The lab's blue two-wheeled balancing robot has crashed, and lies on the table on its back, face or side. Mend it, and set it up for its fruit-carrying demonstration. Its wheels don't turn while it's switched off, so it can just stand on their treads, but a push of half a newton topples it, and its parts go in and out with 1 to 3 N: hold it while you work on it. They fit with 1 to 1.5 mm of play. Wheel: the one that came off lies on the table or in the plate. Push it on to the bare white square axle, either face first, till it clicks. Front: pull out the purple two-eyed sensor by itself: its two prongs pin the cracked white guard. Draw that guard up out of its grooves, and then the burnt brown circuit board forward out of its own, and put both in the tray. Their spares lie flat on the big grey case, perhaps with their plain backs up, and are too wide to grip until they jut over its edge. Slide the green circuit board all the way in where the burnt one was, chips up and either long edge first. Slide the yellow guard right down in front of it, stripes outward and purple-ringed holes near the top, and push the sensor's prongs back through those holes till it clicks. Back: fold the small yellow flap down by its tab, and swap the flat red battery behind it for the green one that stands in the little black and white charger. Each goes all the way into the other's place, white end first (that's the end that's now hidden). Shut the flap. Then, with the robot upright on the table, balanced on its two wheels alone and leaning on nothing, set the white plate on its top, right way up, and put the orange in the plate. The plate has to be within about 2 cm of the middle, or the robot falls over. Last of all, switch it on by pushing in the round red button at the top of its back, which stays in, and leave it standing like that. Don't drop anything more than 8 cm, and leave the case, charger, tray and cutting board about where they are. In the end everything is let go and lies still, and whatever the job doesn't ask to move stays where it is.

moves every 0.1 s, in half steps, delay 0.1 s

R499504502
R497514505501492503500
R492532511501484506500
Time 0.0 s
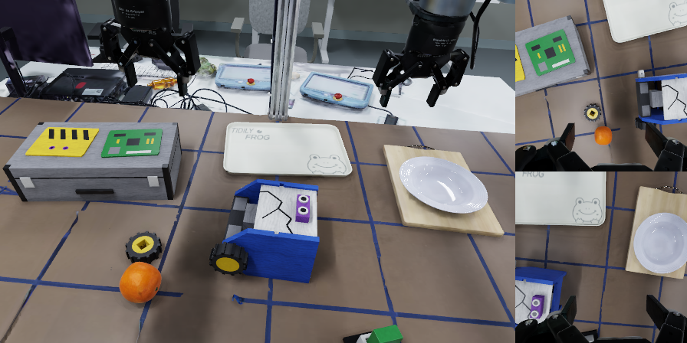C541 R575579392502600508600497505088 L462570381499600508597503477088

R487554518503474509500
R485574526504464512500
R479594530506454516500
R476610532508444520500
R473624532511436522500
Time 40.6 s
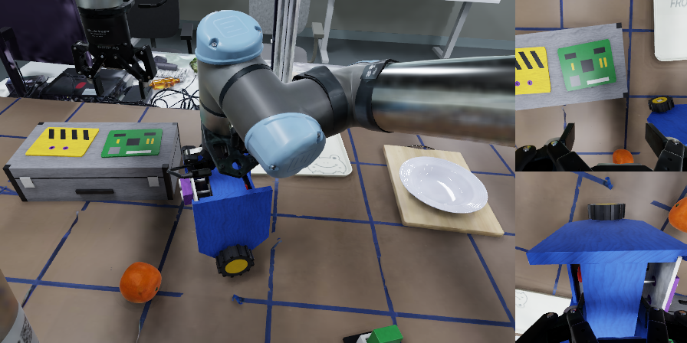C541 R489608371492595532404501472062 L436588406500600499600500494088

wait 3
R500504500
R500508500
R500512500
R500514500
R500516500
R500514500
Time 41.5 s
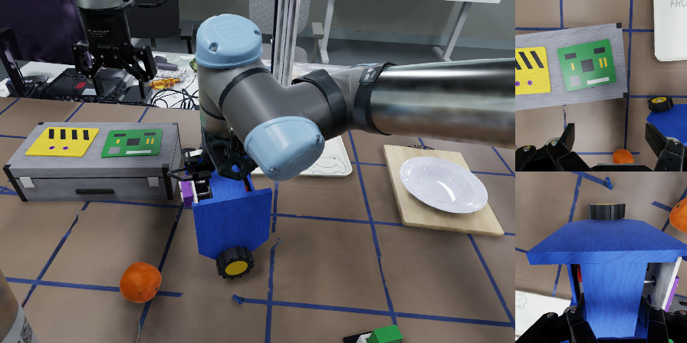C541 R489609371492595531404501473062 L436588406500600499600500494088

R500512500
R500510500
R502510501
R502508501
R502510501
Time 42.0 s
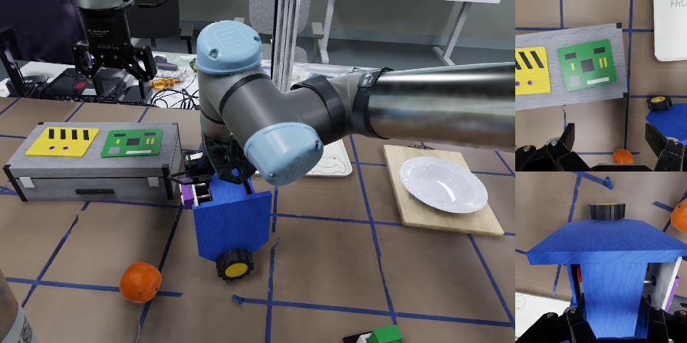C541 R489611371492595531404501473062 L436588406500600499600500494088

R500508500
R502508501
R500508500
R500508500
R500510500
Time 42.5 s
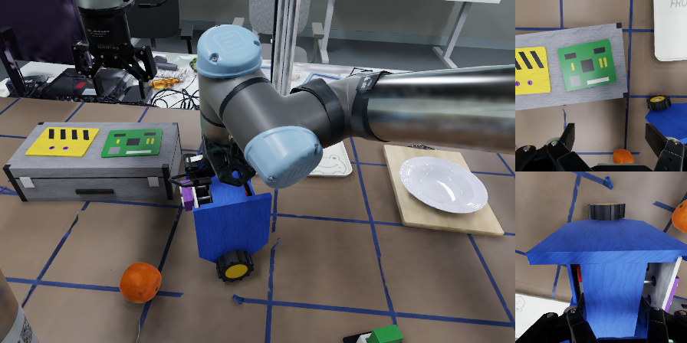C541 R489612371492595531404501473062 L436588406500600499600500494088

R500508500
R502508501
R502508501
R502508501
R502506501
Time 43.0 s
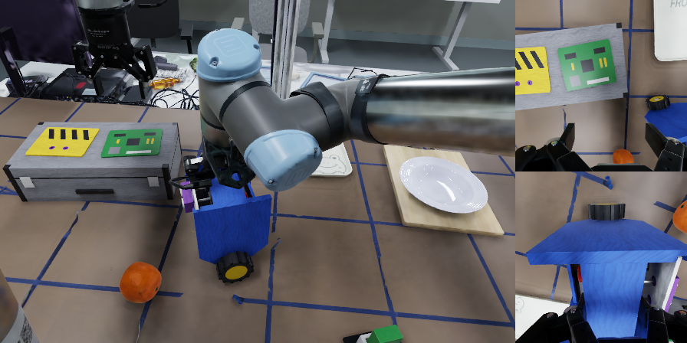C541 R489613371492595531404501473062 L436588406500600499600500494088

R502506501
R500506500
R500504500
R500504500
R501504498
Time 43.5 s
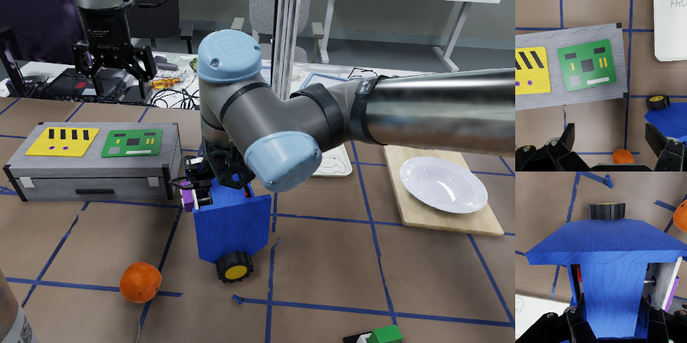C541 R489613371492594532404501473062 L436588406500600499600500494088

R501504498
R501504498
R501504498
R501504498
R501504498
R501504498
R501504498
R501504498
R501504498499500502518
R501504498499500502518
R501504498499500502518
R501504498497500501518
R501502498498500499514
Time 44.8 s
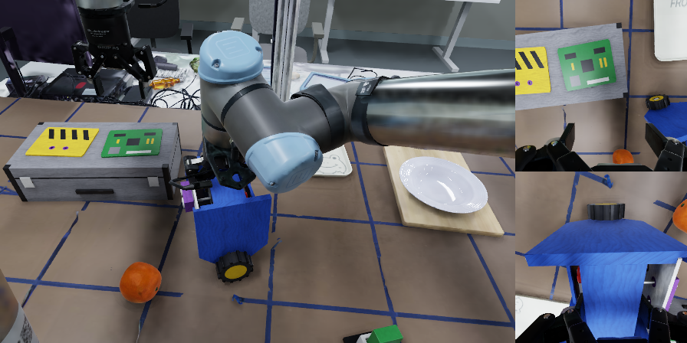C541 R489614371492594532404501473073 L436588406500600499600500494088

hold
hold
hold
hold
hold
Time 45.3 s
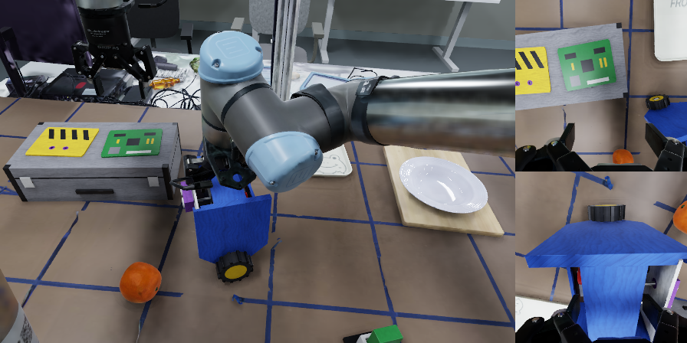C541 R489614371492595531404501473080 L436588406500600499600500494088

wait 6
R502464490
R510382461502500501500
R524304427
R531282414
R529324427
R522382447
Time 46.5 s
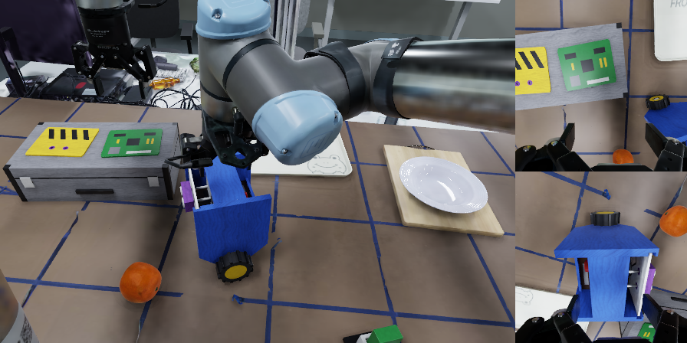C541 R491596364492595531404501473080 L436588406500600499600500494088

R514434469
R509466484
R505486493
hold
R498508506
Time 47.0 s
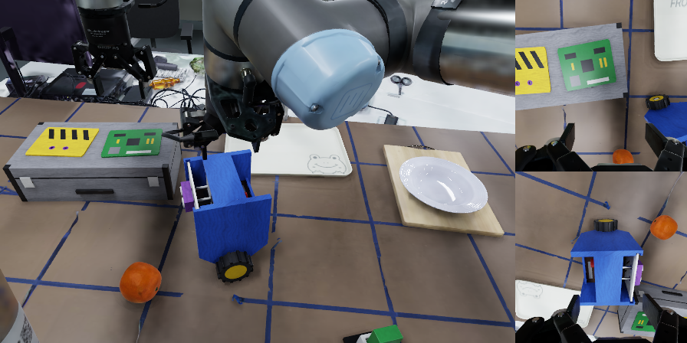C541 R493583358492594532404501473080 L436588406500600499600500494088

R497512508
R497512508
R497512508
R498510503
R499508502
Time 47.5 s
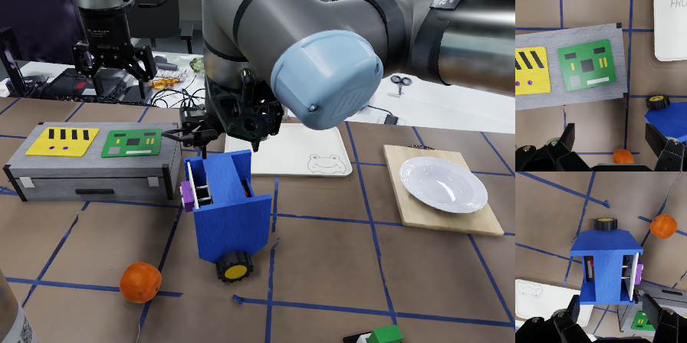C541 R493584359491594532404501473080 L436588406500600499600500494088

R501504498
hold
hold
hold
R501498498501502503500
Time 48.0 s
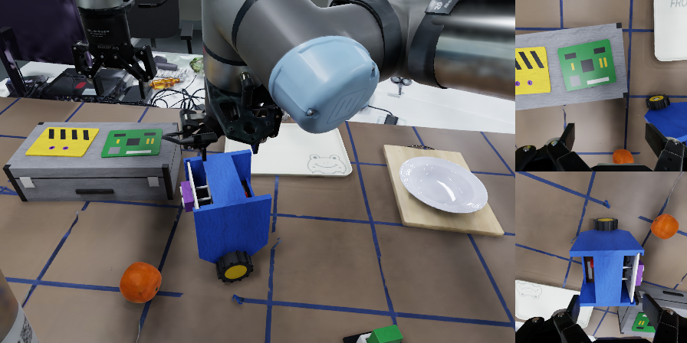C541 R493585359492594532404501473080 L436588406500600499600500494088

R506500499499506502500
R511504498498512503500
R519508496497518505500
R528516495494526505500
R535522492493534507500
R543528491490542508500
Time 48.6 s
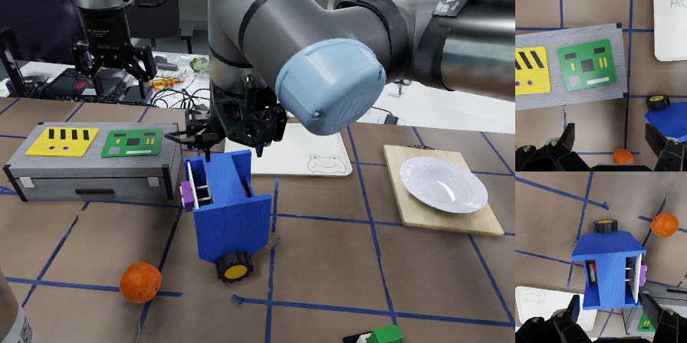C541 R495586359492595531402499479080 L436588406500600499600500494088

R550534488489552509500
R559538485487558508500
R566544482486566510500
R571546479486572510500
R576550475485578511500
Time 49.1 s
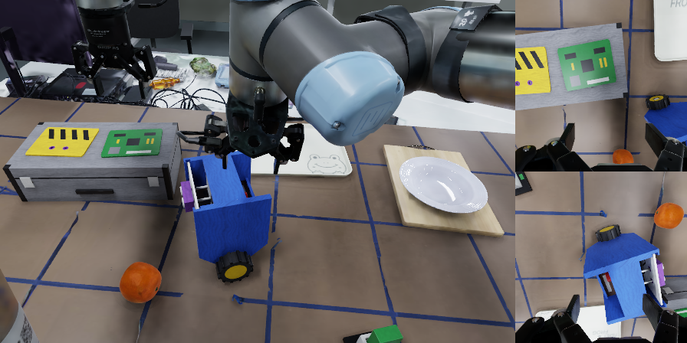C541 R503591357496596527400494507080 L436588406500600499600500494088

R578554472483584510500
R583556468483588510500
R586558464484592509500
R586560460484596509500
R588562457484600506500
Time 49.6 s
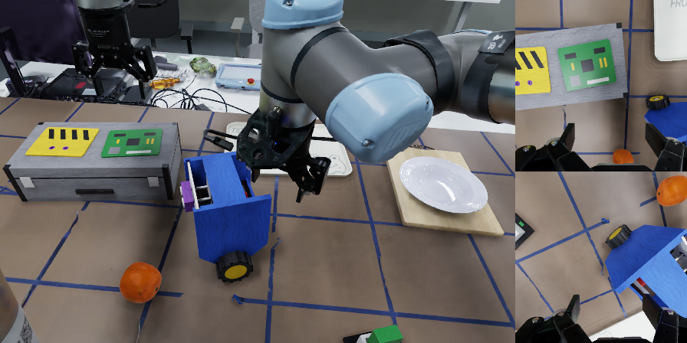C541 R515600353501598519413491549080 L436588406500600499600500494088

R589562452484604506500
R590562448485606504500
R588562444486608503500
R587562441486608503500
R585562437486608500500
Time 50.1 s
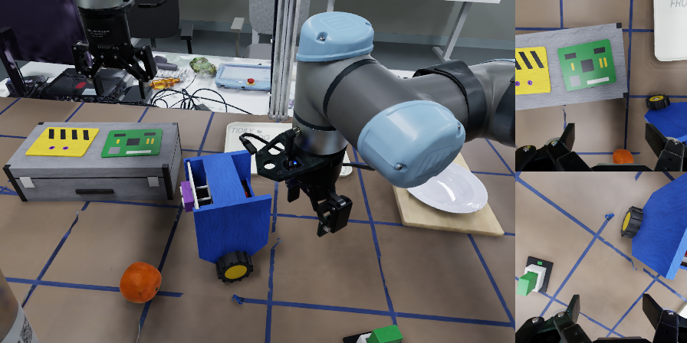C541 R528609345505599509452494587080 L436588406500600499600500494088

R583562433487608498500
R581560432488608496500
R577558432489608495500
R572556431490606493500
R568554430489604492500
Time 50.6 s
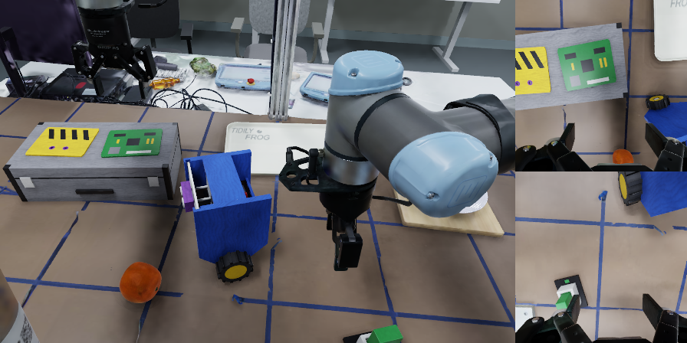C541 R541618335508600498506501600080 L436588406500600499600500494088

R563552430490600490500
R561550430490596490500
R555548431491592489500
R551546433491588489500
R546542437492584487500
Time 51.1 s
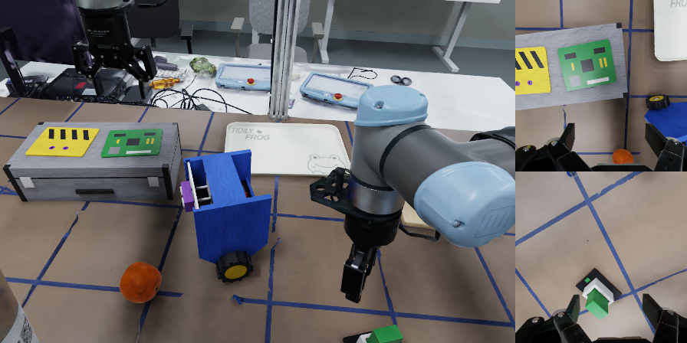C541 R550626325510599488555505583080 L436588406500600499600500494088

R542538439492578487500
R537534443492572487500
R533532450494564488500
R528528453495556489500
R523524460495548489500
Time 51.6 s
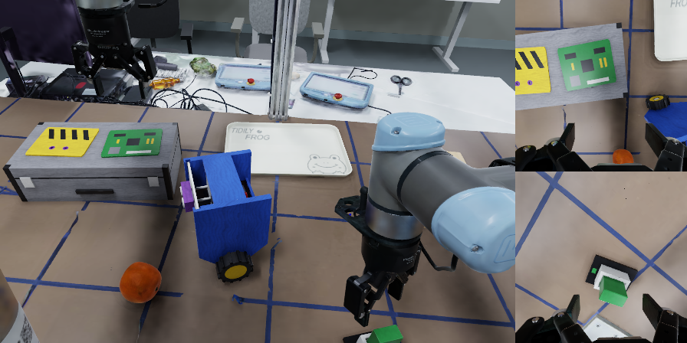C541 R557632316510598480583503555080 L436588406500600499600500494088

R518520467496540492500
R514516473497532493500
R511510481498524496500
R506506487498516496500
R505504493499508497500
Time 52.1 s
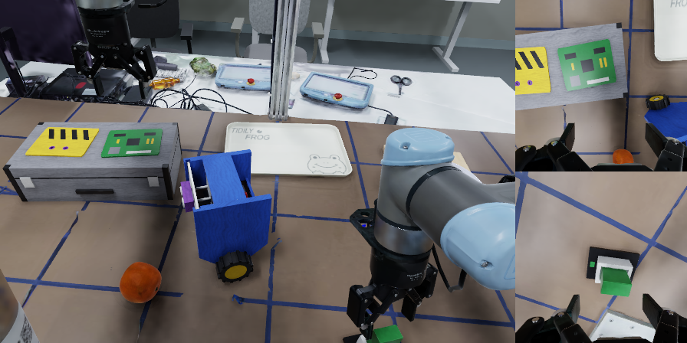C541 R559634311509597477593500537080 L436588406500600499600500494088

hold
hold
hold
hold
hold
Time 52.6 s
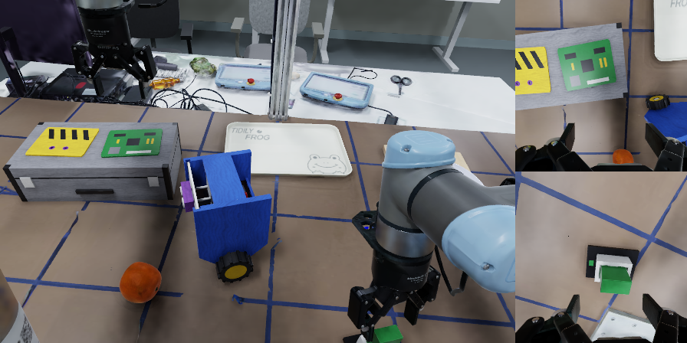C541 R560635310509597476594499534080 L436588406500600499600500494088

hold
R502504508500506500500
R504508512500512500500
R505512518499516502500
R504512515499514502500
R504512515499514502500
R505514513500514500500
R505514513500514500500
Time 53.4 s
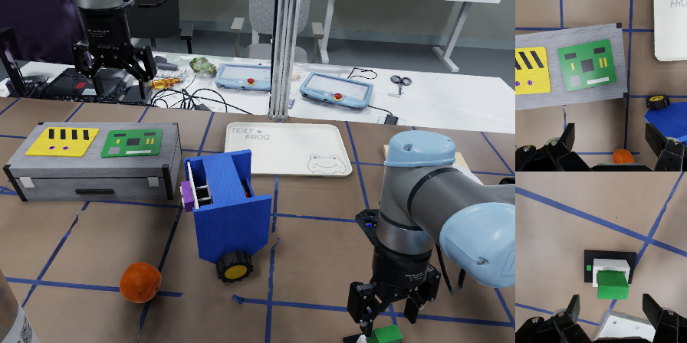C541 R560637312508597475596500528080 L436588406500600499600500494088

R505514513500514500500
R504512508500510500500
R504512505500506500500
R502512501
R501514498
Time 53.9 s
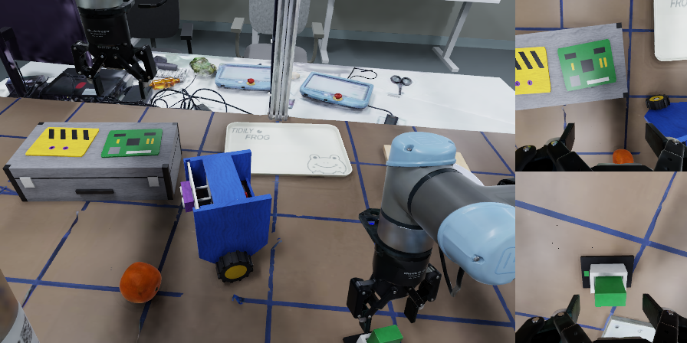C541 R561638314507597475597499523080 L436588406500600499600500494088

R501514498
R501514498
R501512498
R501510498
R501508498
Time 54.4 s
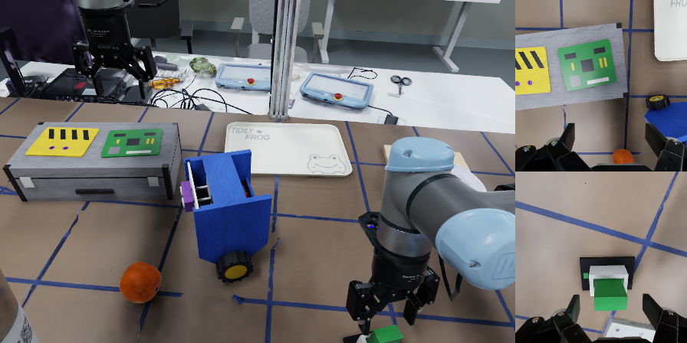C541 R561640314507597475597499523080 L436588406500600499600500494088

R501508498
R501508498
R501508498
R501510498
R502510497
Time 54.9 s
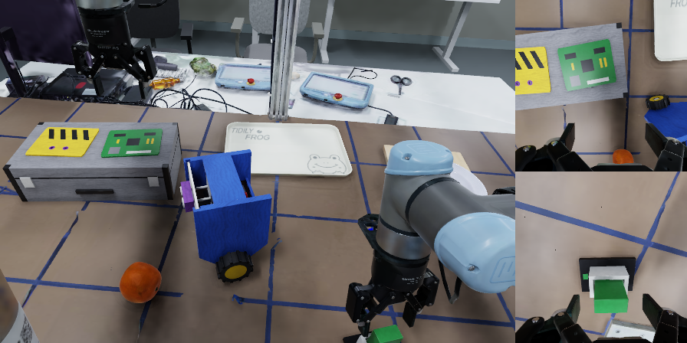C541 R561641313507597475597499523080 L436588406500600499600500494088

R502510497
R501508496
R499508497
R501508498
R501506498
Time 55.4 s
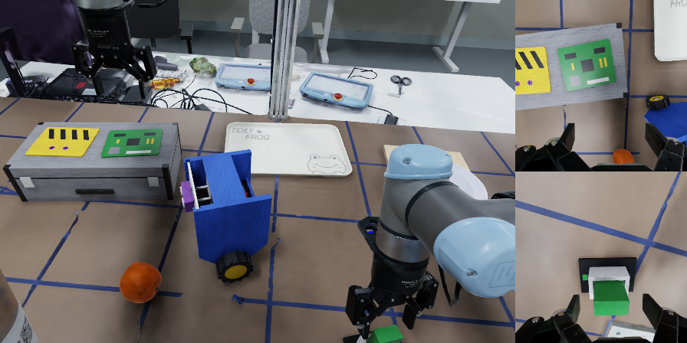C541 R561642313507597475597499523080 L436588406500600499600500494088

R501504498
hold
hold
hold
R500502500499502502460
R500502500499502502460
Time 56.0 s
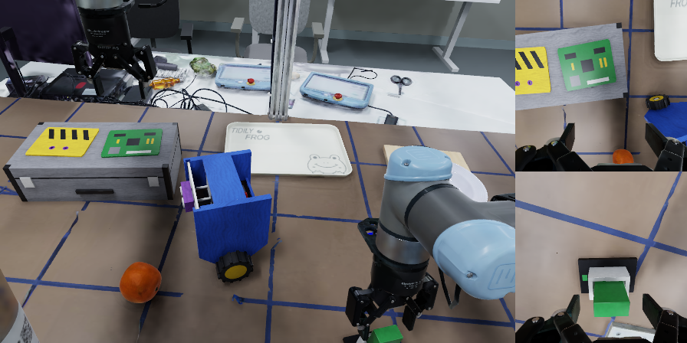C541 R561643313506597475597499523080 L436588406500600499600500494088

R500500500499502502460
hold
R500500500500500500460
R498500499500500500460
R498498499500500500460
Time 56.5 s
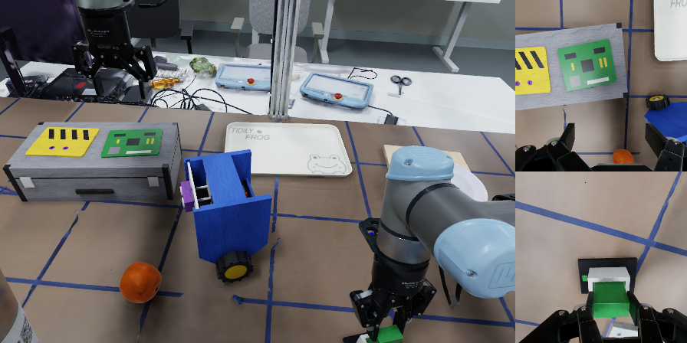C541 R561643313506597475598500522045 L436588406500600499600500494088

R498498499500500500460
R500498500500500500460
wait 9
R500488500
R498476499
R498476499
R498468499
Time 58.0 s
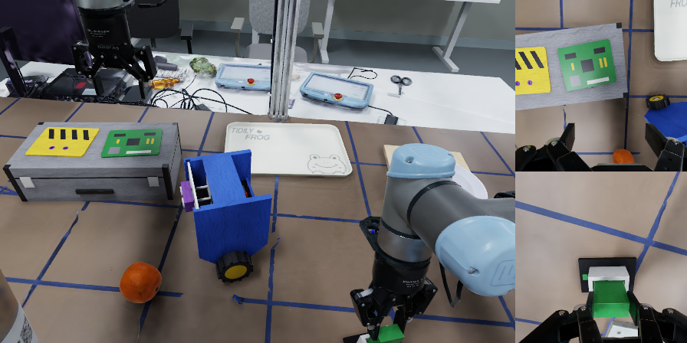C541 R561642313506597475598500522045 L436588406500600499600500494088

R498464499
R498470499
R498466499
R498462499
R498468499
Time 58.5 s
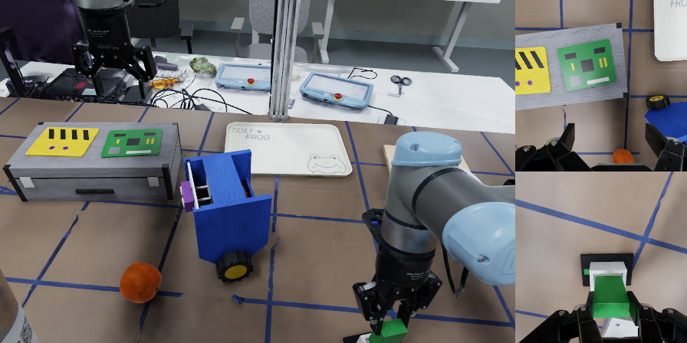C541 R561637313506597475598500522045 L436588406500600499600500494088

R499466497
R499462497
R499470497
R500478500
R500486500
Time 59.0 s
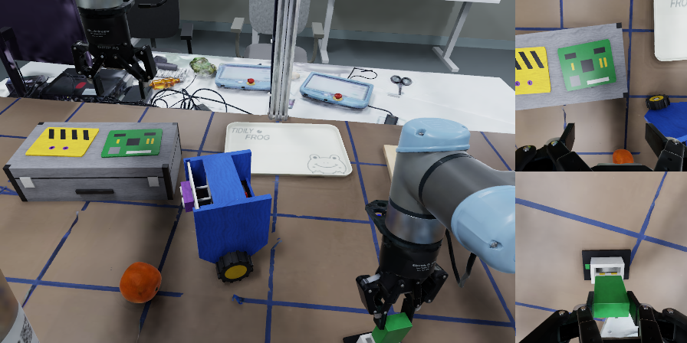C541 R561632313506597475598500522045 L436588406500600499600500494088

R500494500
hold
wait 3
R493502517
R474508562
R448526617
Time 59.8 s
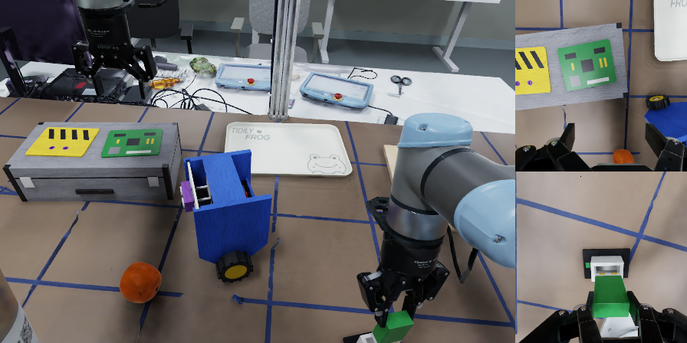C541 R561630313506597475598500522045 L436588406500600499600500494088

R421548667
R407568683
R414570662
R435556615
R458540571
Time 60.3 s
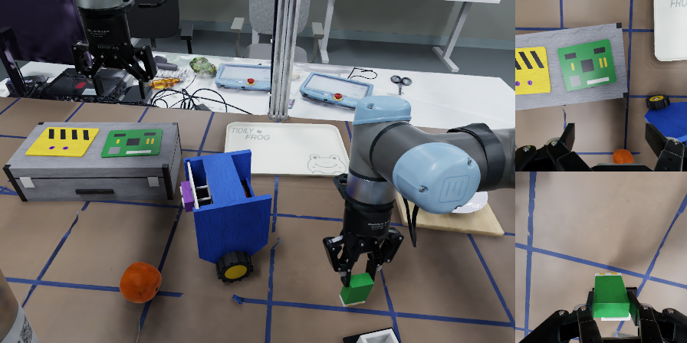C541 R551637335505597475598500522045 L436588406500600499600500494088

R477524537
R487512518
R493506507
R496504502
hold
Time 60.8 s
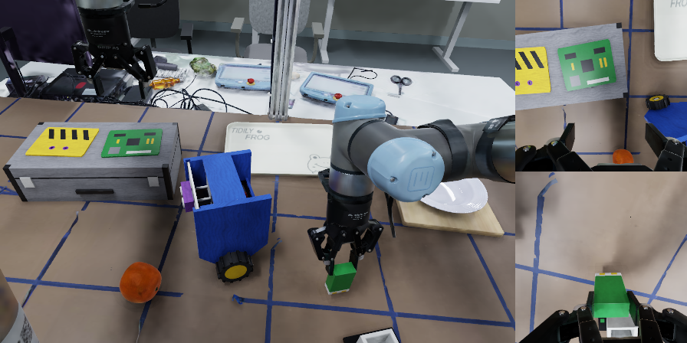C541 R547640342506597475598500522045 L436588406500600499600500494088

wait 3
R501504498
R501508498
R501510498
R501512498
R501512498
R501512498
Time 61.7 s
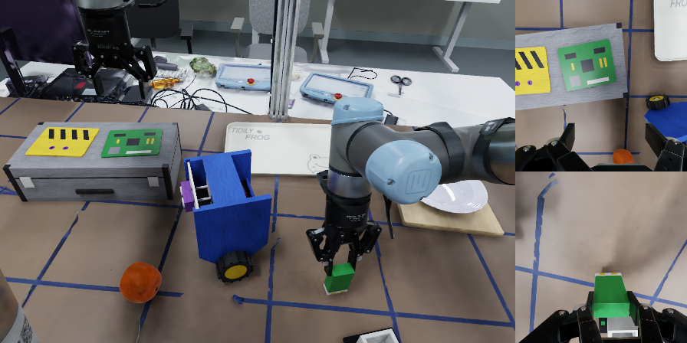C541 R547641342505597475598500522045 L436588406500600499600500494088

R501512498
R503510499
R503510499
R503510499
R501510498
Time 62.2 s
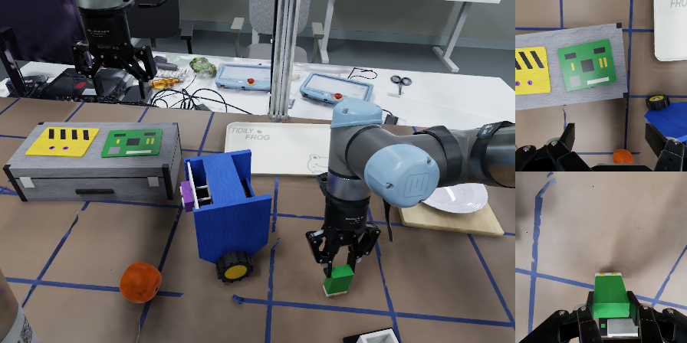C541 R547643342505597475598500522045 L436588406500600499600500494088

R501510498
R501508498
R503508499
R504508498
R504508498
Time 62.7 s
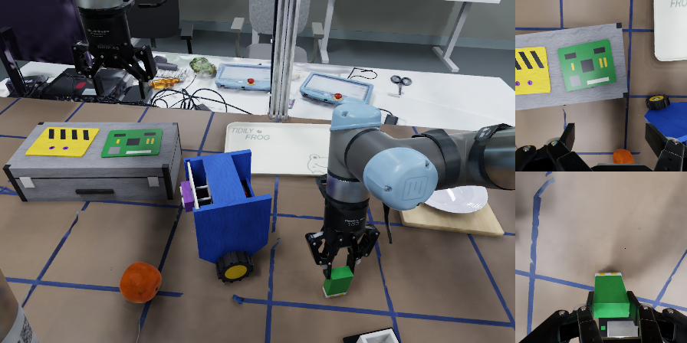C541 R547644342505597475598500522045 L436588406500600499600500494088

R504508498
R501508498500498500521
R501506498500498500521
R501504498500498500521
R501502498500500500521
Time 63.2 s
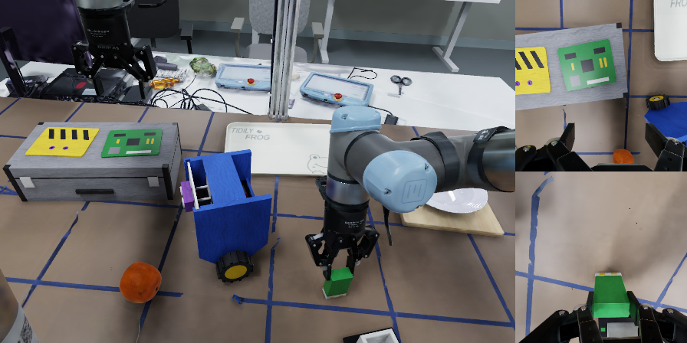C541 R547645342505597475598500522048 L436588406500600499600500494088

R501502498500500500515
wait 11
R501476503
R501432503
R500410500
R500418500
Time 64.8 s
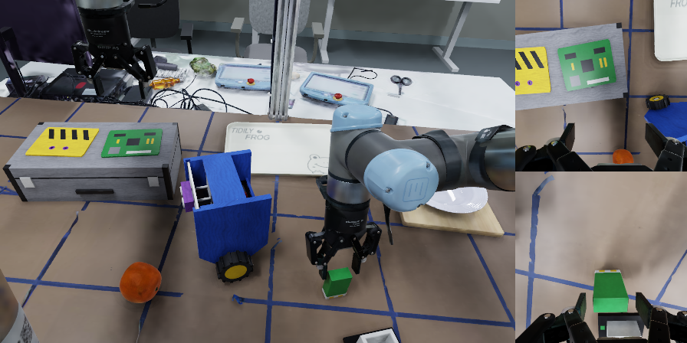C541 R547643342506597475598500522066 L436588406500600499600500494088

R500440500
R500466500
R500482500
R499490502
R499494502
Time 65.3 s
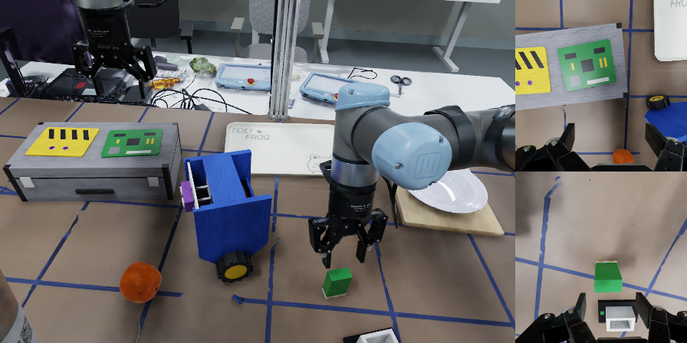C541 R547635342506597475598500522066 L436588406500600499600500494088

hold
hold
hold
L509502497
L536510486500494500500
L577520470500488500500
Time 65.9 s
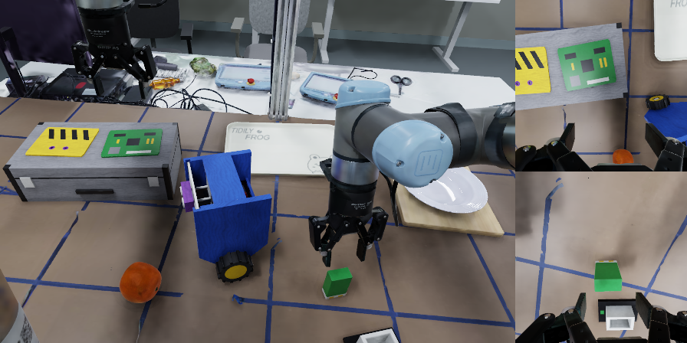C541 R547634342505597475598500522066 L436588406500600499600500494088

L621532448500480500500
L661542422500474500500
L690552398500468500500
L703558376502464501500
L705560360502462501500
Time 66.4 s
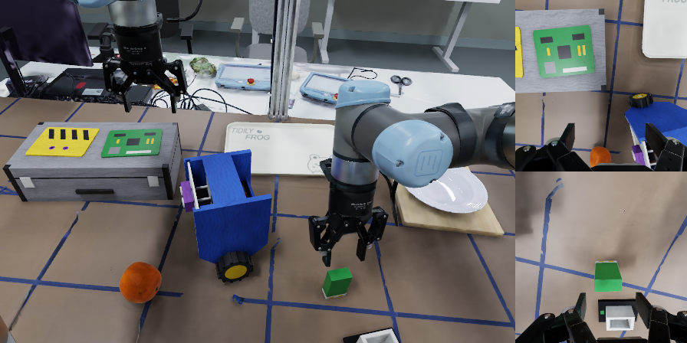C541 R547634342505597475598500522066 L454593398500600499600500504088

L692560351502464501500
L670556353500466500500
L640548368500470500500
L601536397500478500500
L565524431500486500500
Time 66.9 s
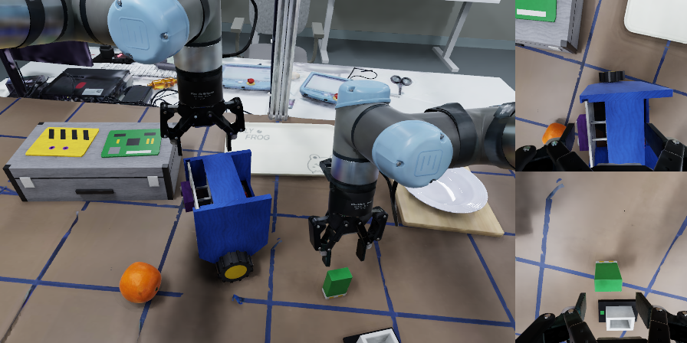C541 R547634342505597475598500522066 L482602377500600500597500522088

L536514459500492500500
L518506478
L510502490
L505500493
L502500497
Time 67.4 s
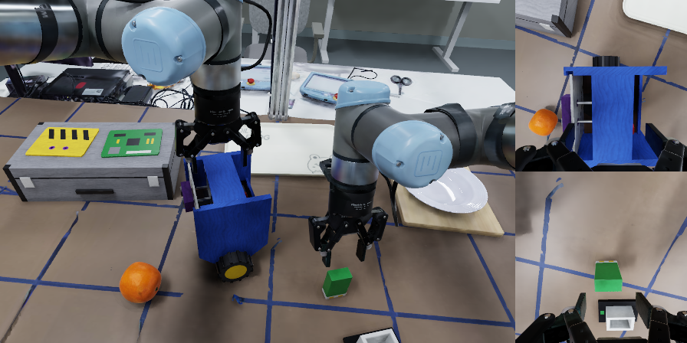C541 R547634342505597475598500522066 L488604370500600499596500527088

hold
hold
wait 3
L502508504500500500490
L504516505499502502490
L505522506499502502490
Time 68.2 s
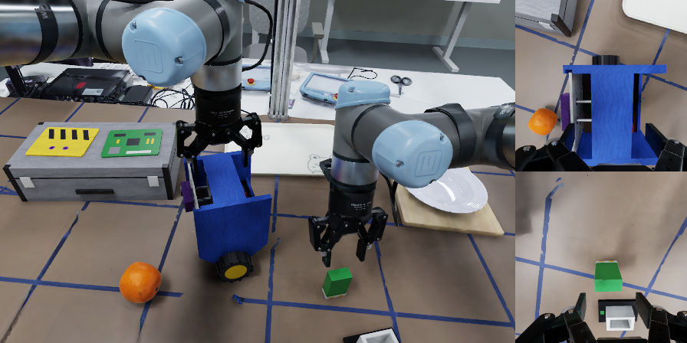C541 R547634342505597475598500522066 L488604370500600500596500527088

L505522506
L504522505
L505522503
L503522502
L503522502
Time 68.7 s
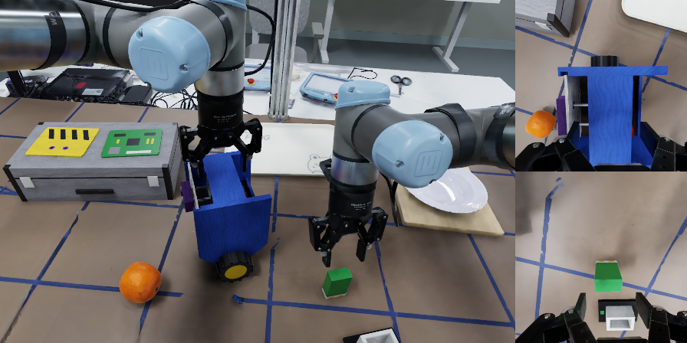C541 R547634342505597475598500522066 L489607371499600499596501526078

L502522501
L502522501
L500520500
L500518500
L500518500
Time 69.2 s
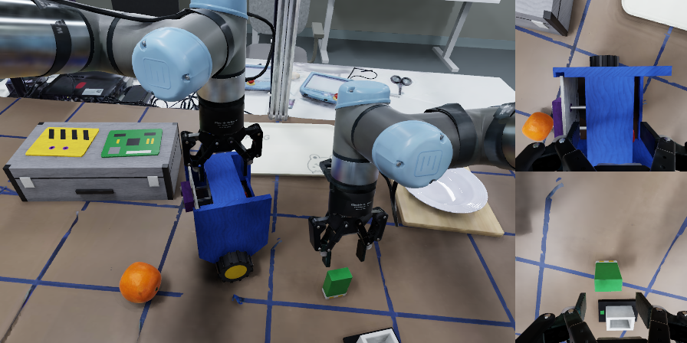C541 R547634342505597475598500522066 L489610371499600499596501526078

L500516500
L500514500
L500512500
L500512500
L500512500
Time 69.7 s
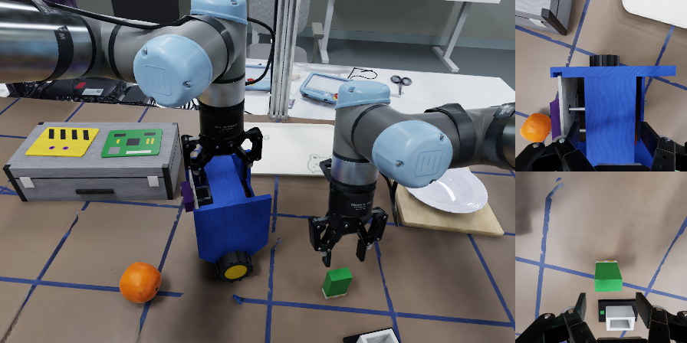C541 R547634342505597475598500522066 L489611371499600499596501526078

L500512500
L500512500
L500512500
L500512500
L500512500
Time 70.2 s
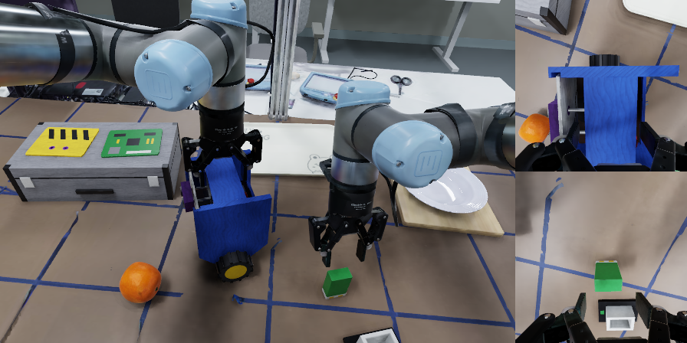C541 R547634342505597475598500522066 L489613371499600499596501526078

L500512500
L500512500
L500510500
L500508500
L500506500
